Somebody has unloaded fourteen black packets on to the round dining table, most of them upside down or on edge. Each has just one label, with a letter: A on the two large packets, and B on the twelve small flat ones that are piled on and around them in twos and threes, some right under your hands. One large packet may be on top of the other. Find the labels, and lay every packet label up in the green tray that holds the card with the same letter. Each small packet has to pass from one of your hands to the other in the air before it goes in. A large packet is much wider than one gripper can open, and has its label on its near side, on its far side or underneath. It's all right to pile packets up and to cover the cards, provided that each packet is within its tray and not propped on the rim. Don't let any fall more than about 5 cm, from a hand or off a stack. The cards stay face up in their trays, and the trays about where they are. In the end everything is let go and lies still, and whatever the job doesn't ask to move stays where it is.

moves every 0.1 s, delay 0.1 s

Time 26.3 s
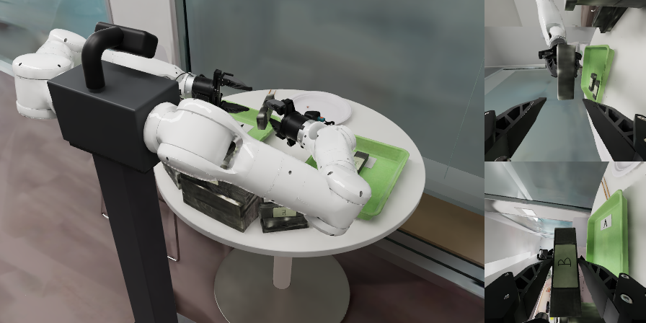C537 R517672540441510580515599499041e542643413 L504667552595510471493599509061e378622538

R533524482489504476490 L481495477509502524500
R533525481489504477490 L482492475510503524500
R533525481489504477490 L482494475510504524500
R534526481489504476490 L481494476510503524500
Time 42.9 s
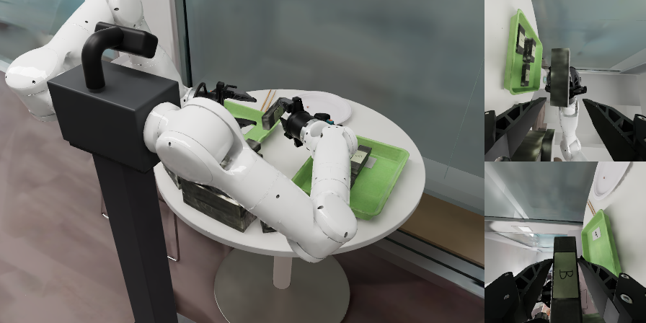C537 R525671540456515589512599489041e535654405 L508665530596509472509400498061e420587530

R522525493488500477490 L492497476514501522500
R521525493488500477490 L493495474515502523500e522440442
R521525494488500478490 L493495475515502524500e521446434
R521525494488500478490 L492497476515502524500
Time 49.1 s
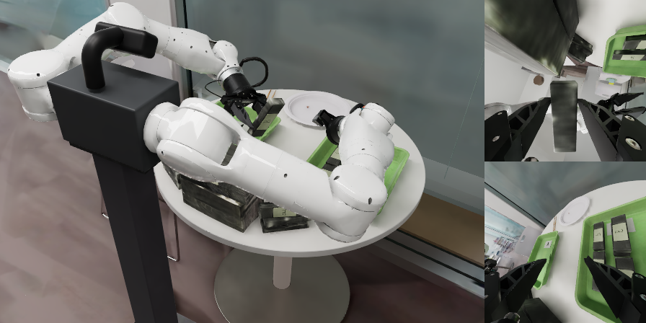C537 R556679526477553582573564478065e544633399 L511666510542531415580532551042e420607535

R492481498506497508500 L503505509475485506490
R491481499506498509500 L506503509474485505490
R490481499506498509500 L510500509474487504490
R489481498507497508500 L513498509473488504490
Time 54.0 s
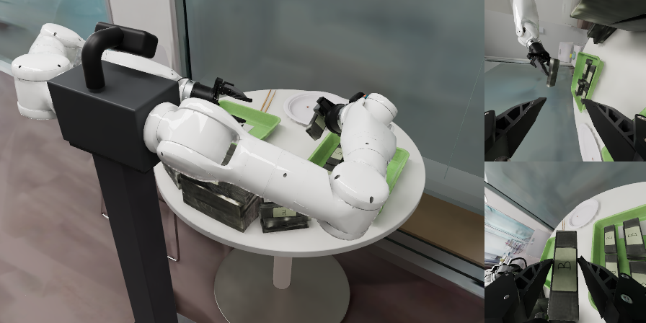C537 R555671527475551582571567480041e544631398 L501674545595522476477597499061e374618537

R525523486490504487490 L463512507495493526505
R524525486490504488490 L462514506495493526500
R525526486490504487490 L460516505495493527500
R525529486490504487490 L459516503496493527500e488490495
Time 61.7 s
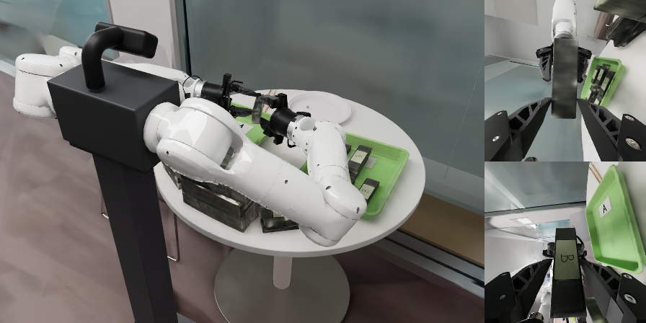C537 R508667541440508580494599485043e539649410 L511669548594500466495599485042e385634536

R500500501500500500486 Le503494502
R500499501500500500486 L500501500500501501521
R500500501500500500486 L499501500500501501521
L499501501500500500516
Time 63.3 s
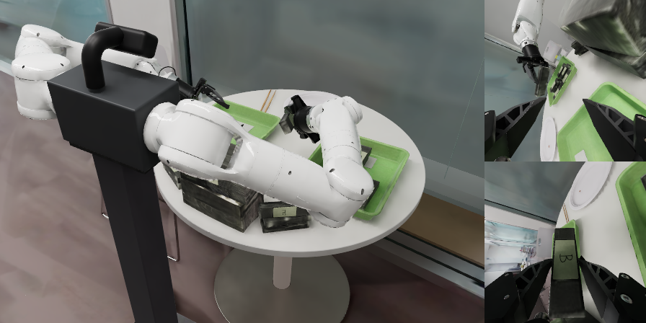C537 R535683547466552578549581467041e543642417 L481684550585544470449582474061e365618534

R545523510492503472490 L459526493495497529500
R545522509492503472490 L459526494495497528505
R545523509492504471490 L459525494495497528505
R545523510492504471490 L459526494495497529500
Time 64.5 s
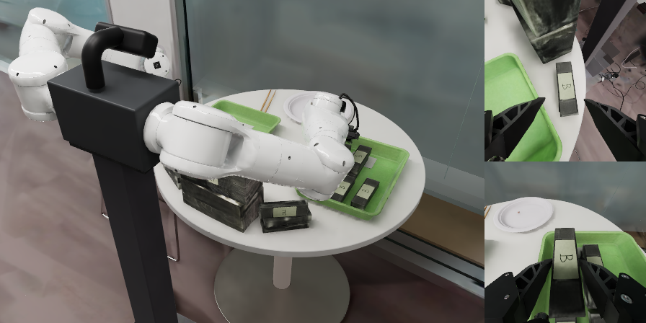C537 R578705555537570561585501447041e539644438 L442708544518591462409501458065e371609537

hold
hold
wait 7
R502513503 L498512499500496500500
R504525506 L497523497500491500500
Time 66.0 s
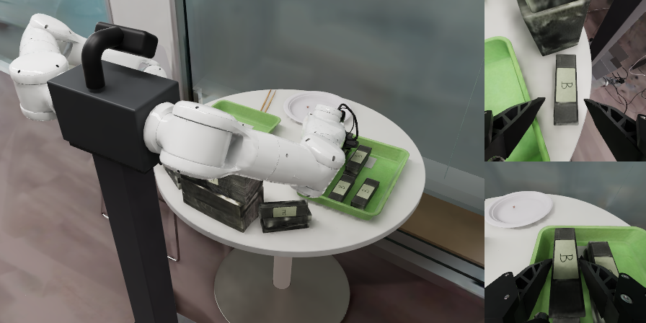C537 R579716558537569562586501448041e535647444 L441719542523591464415501448065e370613537

R501507498499501500514 L501505498500500500460
R500505499499500500513 L500503499500500500460
R500503499499500500509 L500502500500500500473
R500503499 L500502500500500500485
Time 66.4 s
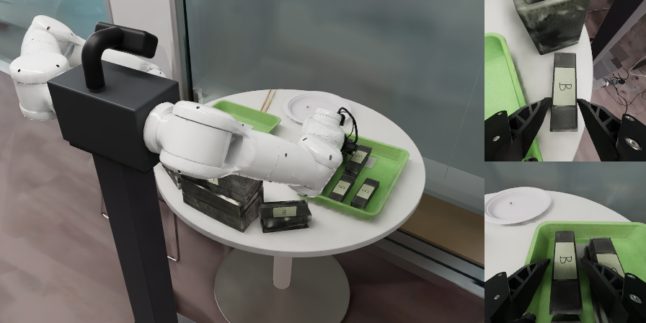C537 R579719558537570561585500448052e534647445 L442721541523591464415501447041e370614537

R499496498 L500495500500500500485
R499490497 L499488499500500500485
R496478496 L500478500
R493470496501498500500 L501472500
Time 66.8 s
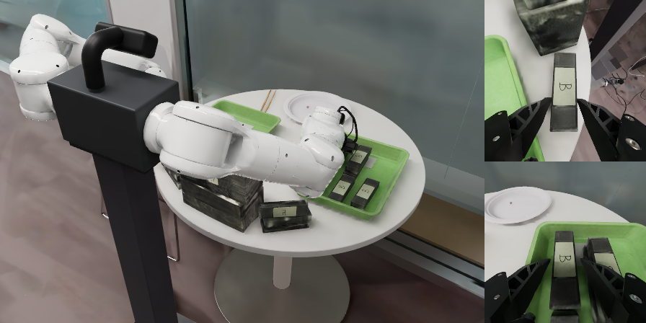C537 R579716557538571560585499448052e536647443 L441718541522591464415500447041e370613537

R478462495503491499500e511497471 L510474503502500499490
R465459493504485497500e512496464 L518478505503500499490
R452460492506479496500 L535478509505501498490
R444461490506475495500 L548477514507501498490
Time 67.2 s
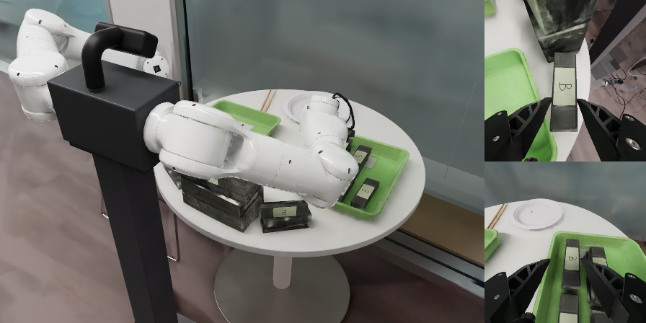C537 R570701554530566568592498461052e541644431 L446709543522592467415502447041e370609537

R442466488506474495507 L556475518508501498490
R441470489506474495507 L557475519509500498490e537497507
R442476488505474495507 L558474519509500497490e538498505
R442479488506474494500 L558475518508500497490
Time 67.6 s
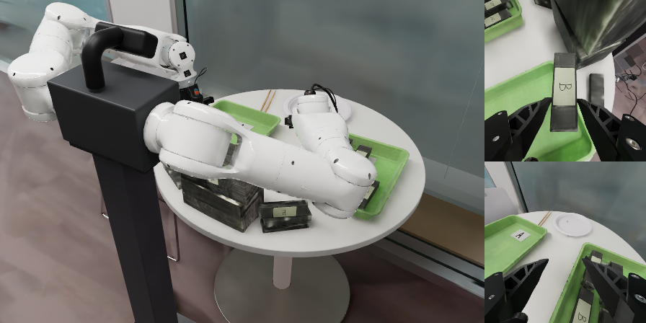C537 R546687550506558581600493497059e545638418 L468699550524594478415510448041e385607540

R444483488506474494506e501495483 L557475519509500498490
R443488487505474495500e499499488 L558474519509500498490
R450492489505478496500 L552476517508500498490
R457495490505481496500 L545479517507500498490
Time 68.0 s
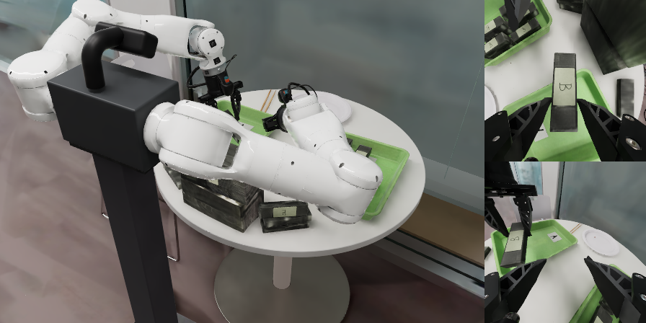C537 R523680545480552583593483533065e546635412 L491690557526596489415518450041e402605540

R470500492503486497500 L530486513505500498490
R481501495501491498500 L520490508503500499490
R492500498500496499500 L509495504
R497500500 L504497501
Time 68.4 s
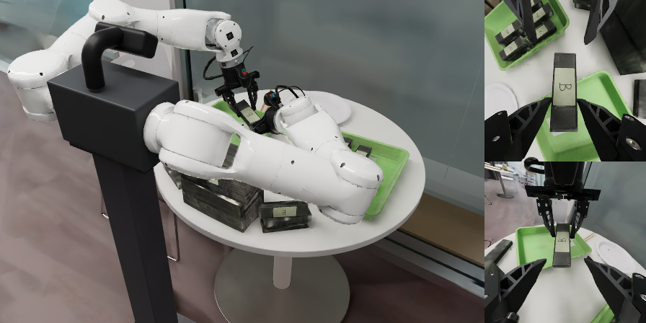C537 R513679542467550580585478548065e546634411 L502685561528596495415522452042e413604537

hold
hold
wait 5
R497506509
R493513518
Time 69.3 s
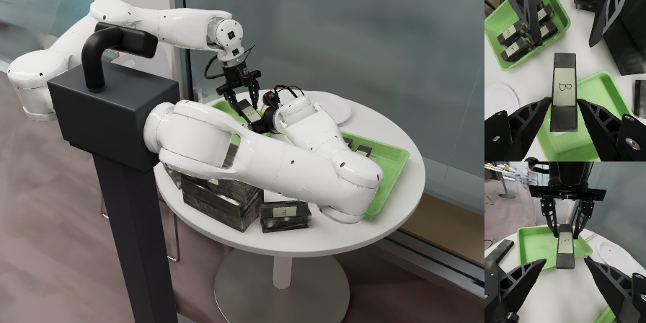C537 R512680543466550580584478549065e546635412 L502685561528596495415522452042e413603537

R492516522
R493516522
R496511516500501500492
R498507510500501500492
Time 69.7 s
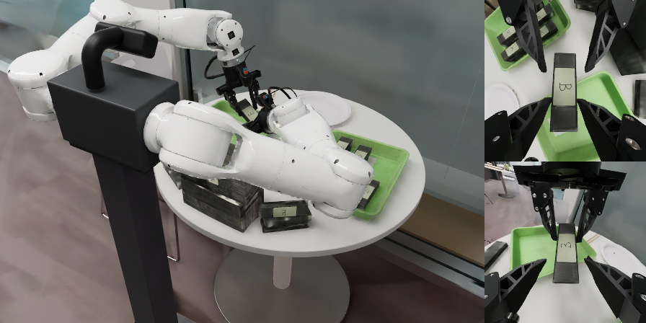C537 R508685551466549580584479549064e544640420 L502685561528596495415522452042e413603537

R501503505500501500463
R500502502500500500467
R501501501500500500481
R501501500500500500485
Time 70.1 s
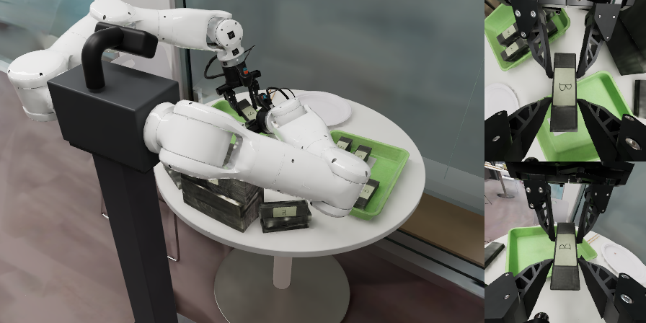C537 R507686553466549580585478549041e543641422 L502685561528596495415522452042e413603537

R501501500500501500485 L500500500500500500521
R501501500500501500485 L500500500500500500521
L500500500500500500516
L500499500
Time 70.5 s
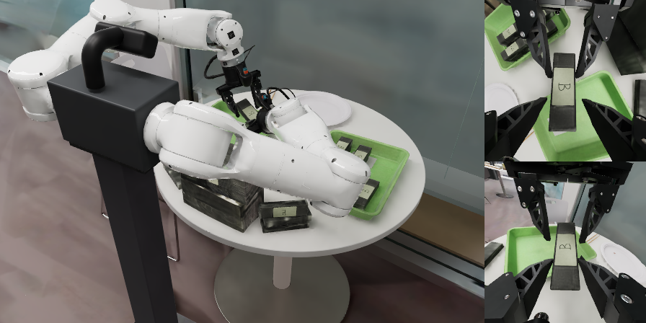C537 R508686553467549581585478548041e543641423 L502685561528596495415522452060e413603537

L498494500
L496488500
R505501496499503501490 L493480500
R510503491499505501490 L490475500
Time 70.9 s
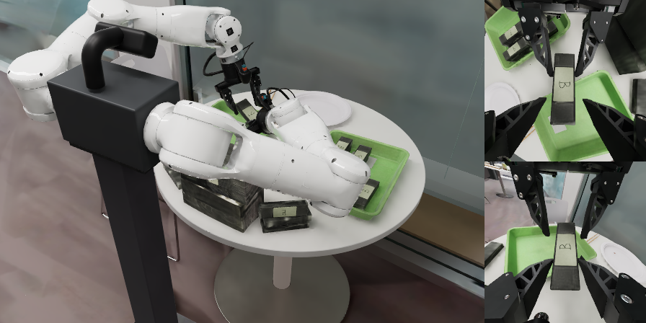C537 R508687553467549581585479548041e543641422 L501681561528596495415522452061e411602538

R523507482498512502490 L481482497499500501500
R533509475496517504490 L472492493498499502500
R537511469495519505490 L463505489498499503500
R538510469496520504490e497498467 L458513487498500504500
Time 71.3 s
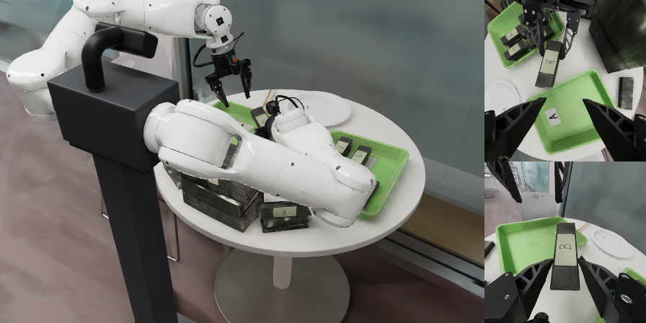C537 R519690545481552583594484531041e544640413 L492675560527596494416520450061e403598539

R538512468495520504490e496498470 L456520485497500505495
R537511468495520505490 L456522485497500504495
R539510469496520504490 L456526486497500504494
R538511469496519504490 L456529486497500504500
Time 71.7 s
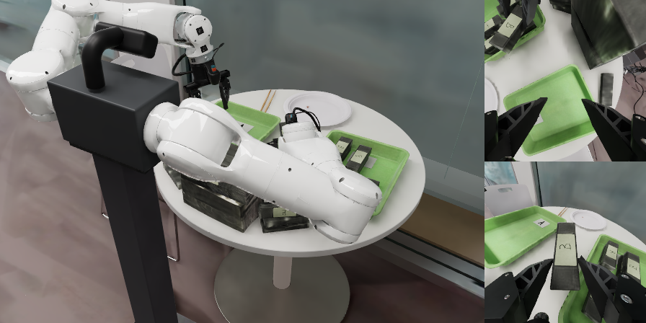C537 R535695532503558582600492503041e543637402 L475682555522597491415514449057e389599539

R538511469495519504490 L456533485497500505500
R539511469495520504490 L455536485497499505500
R539510469496520504490 L455540485496499504500e472517496
R539511468496520504490 L454543485496500504500
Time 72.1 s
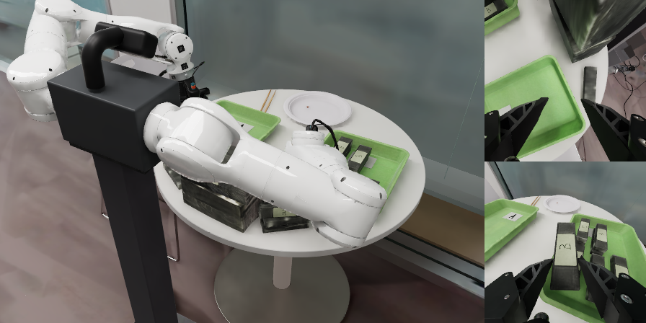C537 R551701518522564574597497474041e543633395 L458695550517598487415508448055e377602538

R535509472496518504490e497498491 L459541485497500504500
R532508476496516503490e497501493 L464537486497499504500
R524505483498512502490 L475527490498499503500
R515503490499507501490 L483519493
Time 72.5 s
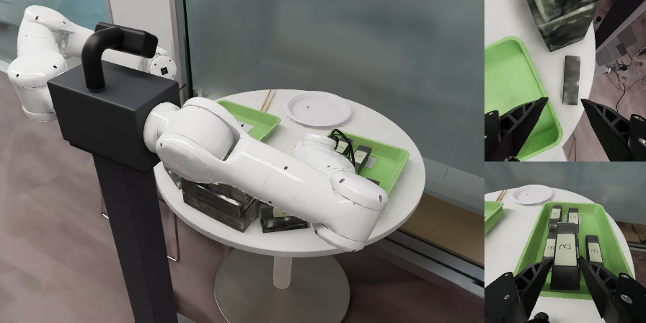C537 R564705507535570563587500452041e542631392 L443710545512598484415502447055e369608537

R508501496500503500490 L493509496
R505499499 L496504497
R503499500 L499501499
R502498500 L499501499
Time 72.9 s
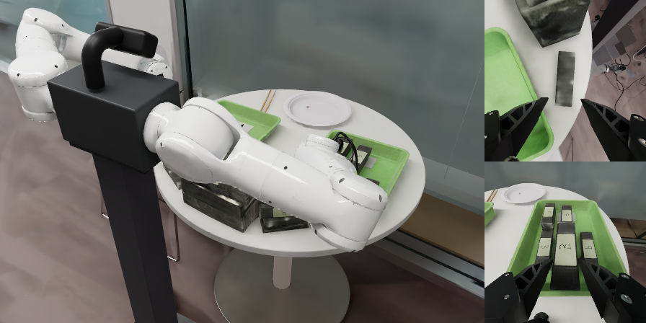C537 R567706506537570561585501448041e542631391 L440713544512598484415501447055e368609536

R502498500 L499501499
R502498501
hold
hold
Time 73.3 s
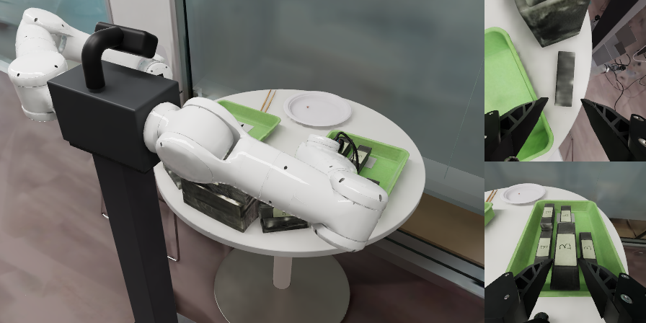C537 R567705505537570561585500448041e542631392 L440713544512598484415501447055e368609536

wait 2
R503512504499500501490 L502512496499502500500
R505525507498500501490 L504523493499504500500
R505530507 L503529492500504501500
R504529505498500501490 L503529493500503501500
R502521502 L502521495
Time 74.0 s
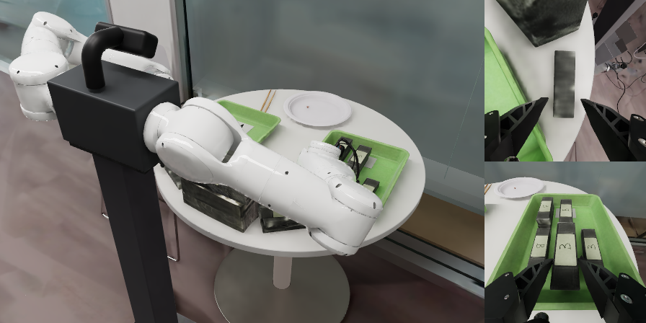C537 R569714508536571560585500448041e541637395 L442722541511598482413501451055e372612537

R501513500 L501513498
R500506500500500500514 L501506501500500500471
R499503500500500500513 L500503501500500500471
R499502500500500500509 L500501501501500500483
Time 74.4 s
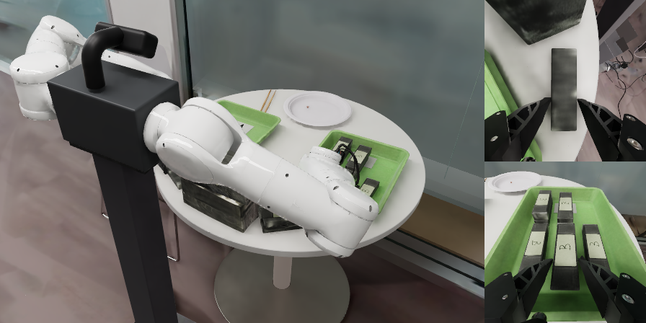C537 R570718509536572559585500448047e540640397 L442727540510598482412500452042e375615538

R499502499 L500501501501500500485
R498496498 L500494501500500500485
R497490497 L500488501500500500485
R496479497500500502500 L500478502
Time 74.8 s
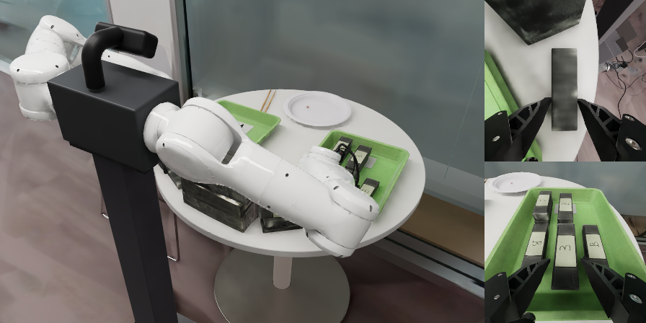C537 R569717509537572559585500448052e541639396 L442726540510598482412500453042e374614538

R495472497 L501472501
R488469501502499507500 L510471505501500495490
R480471506503498514500 L517473508501501492490
R476470511504498519500 L531469514501502485490
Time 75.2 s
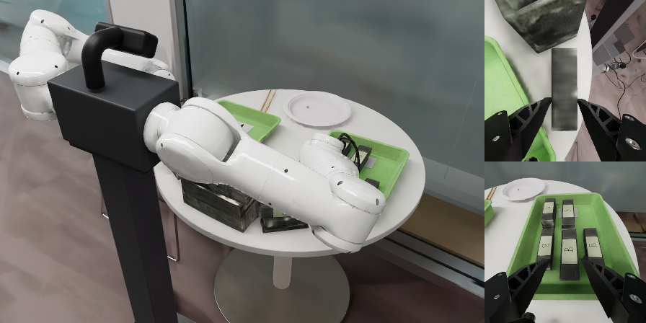C537 R565708508530574560585508448052e542633393 L443716541513598482412503453042e370611537

R472471513505498522500 L543464519502503478490
R471471514506498523507 L547462521503503475490e486503495
R473472513506498523507e499501499 L545462520503503475490
R474472512505498523507e499505501 L544464516502503474490
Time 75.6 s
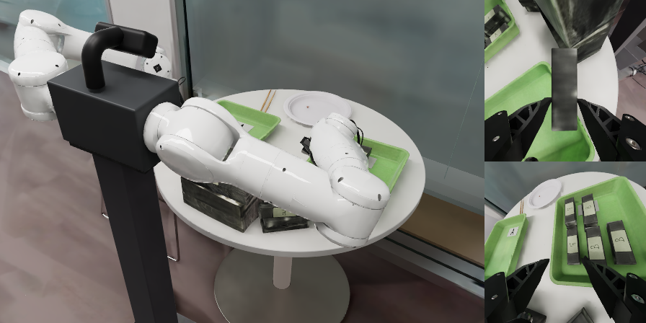C537 R553696512503575566579539452057e543629392 L460702547541590483415531458042e366610535

R473472513505498524500 L543465515502503474490
R472473513506498524506 L540468512502503475490
R473472513506498523500 L539469510503503475490
R472473512505498524500 L537470507502503474490
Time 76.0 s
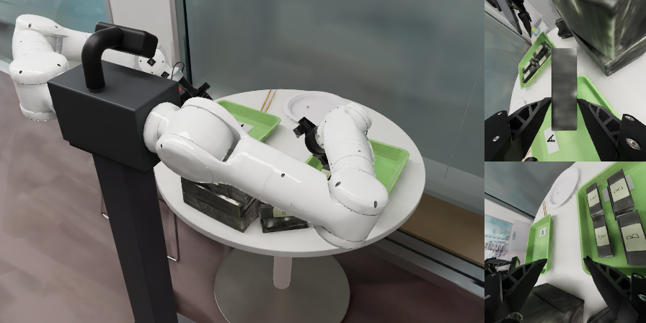C537 R541685517475566570561567459064e542631394 L478688552571569482430562464042e365613535

R473472513505498524500 L536471504502504474490
R473473513505498523500 L534474502502504475490
R473473513505498523500 L533475499502503475490
R472473512505497524500 L531477496502503475490
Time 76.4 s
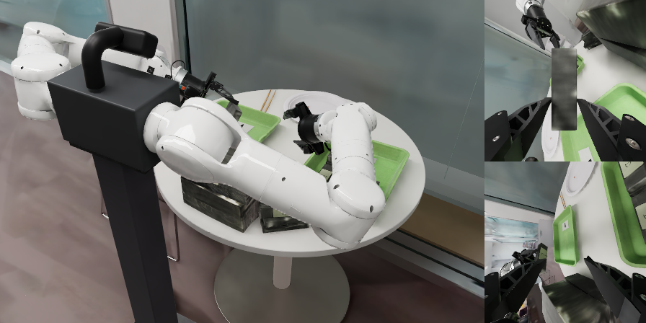C537 R529674522452548574535587466065e542635397 L493676552590538479457585470042e368618536

R471474511505497524500 L530478493502504475490
R474477510505498522500 L526482493501503478490
R477480509504498519500 L522485494501503481490e519527498
R484487506502499513500 L514490496501502487490e513521498
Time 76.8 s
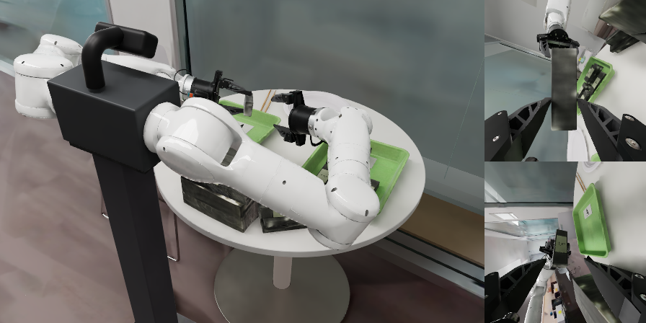C537 R518663527438524574506596473065e542640401 L505668549596507474486596474042e375627536

R490493503501499508500 L509492499500500491490
R495496501501499504500e502497502 L504495501500500496490
R497499500e502495501 L502498500
R500501500 L500498502
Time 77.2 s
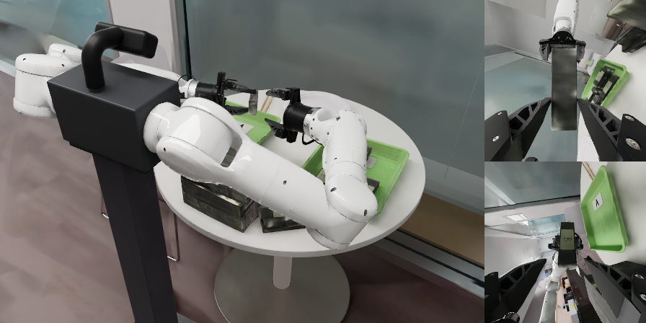C537 R514660528435516574496597475065e541642402 L508666547596497472496597474042e379632536

L500498502
L501498502
L501498502
hold
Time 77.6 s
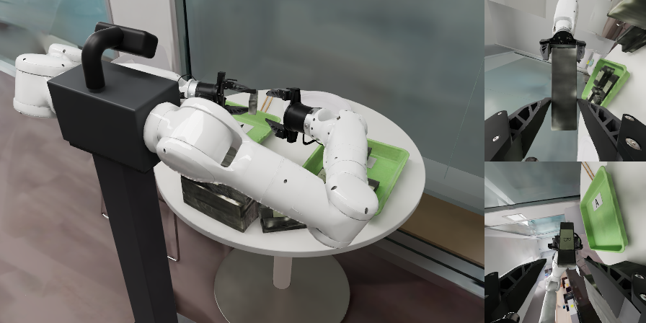C537 R514660528435516574496597475065e542641403 L508666548596497473496597475042e379632536

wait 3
R493503508
R485505516
R480506520
R481505520
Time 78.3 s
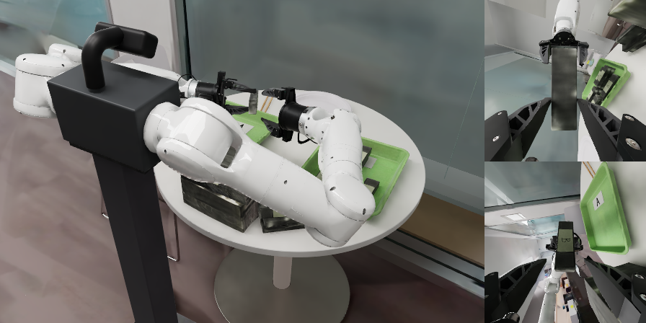C537 R510661532435516574496597475065e541644406 L508666548596497473496597475042e379632536

R487503515500500500492
R492502509500501500492
R498501505500501500463
R497500502500500500467
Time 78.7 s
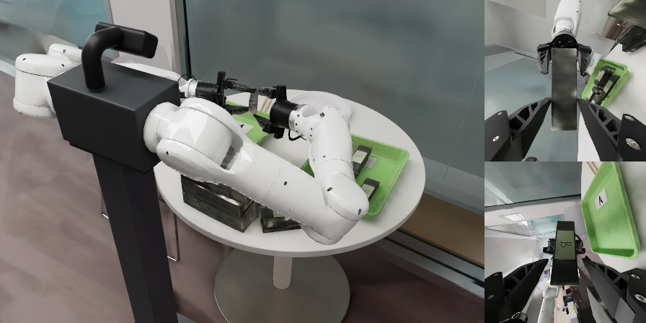C537 R506663538435516574496597475052e540647410 L508666548596497473496597475042e379632536

R498500501500500500481
R499500500500500500485
R499500500500500500485 L500500500500500499521
R499500500500500500485 L499500500500500499521
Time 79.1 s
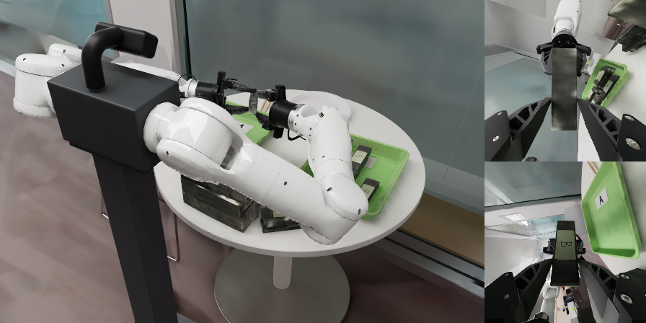C537 R505663538435516574496597475041e540648410 L508665548596496473496597475044e379632536

L499500500500500500516
hold
L493501502
L488501503
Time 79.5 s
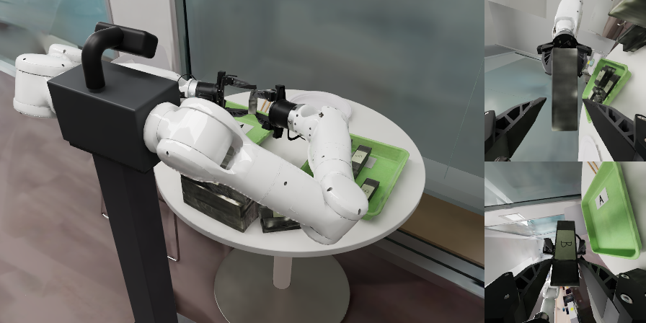C537 R505663538435516574496597475041e540647410 L508665548596496473497597475061e378632536

R504503498499500497490 L481501505500499501500
R509505496499500495490 L477501505
R520510491498501489490 L492498499496495505500
R529514487497502484490e507481487 L509494491492492510500
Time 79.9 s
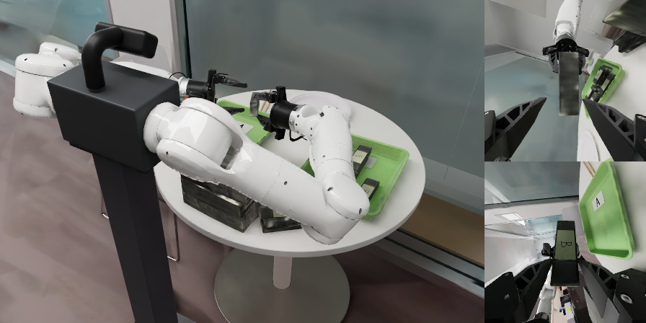C537 R507665537436521574502596473041e540646409 L501665551597498476495596474061e373630535

R534515484497502482490 L524489477489491512500
R533516484497502481490 L531489475488488514500
R532517484497502481490 L532491468487489515494
R533516484497502482490 L531492467487489515494
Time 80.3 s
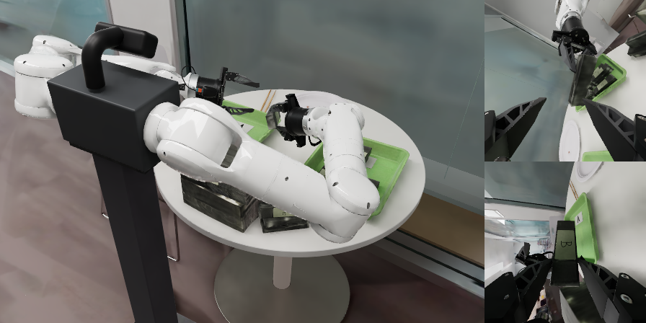C537 R521672530447541574526591469041e543639404 L510663545599515493484588456061e372626536

R533516484496502482490 L529495467487489515493
R534516484496502481490 L527497466487489515500
R534516484497502481490 L525501467487488514495
R534517483497502482490 L524503466487488514500
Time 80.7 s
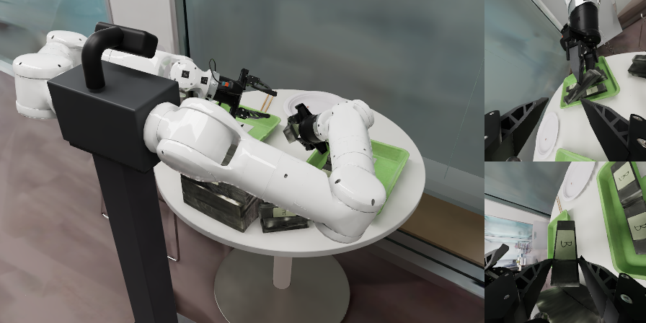C537 R535680524463558573549579463041e543634399 L522663534592538506475572436053e383624538

R533517483497502482490 L521507466487488515500
R533517483497503481490 L520509465488488515500
R532517483496502482490 L517513466488487514500
R531518483496502482490 L515516465487487514500
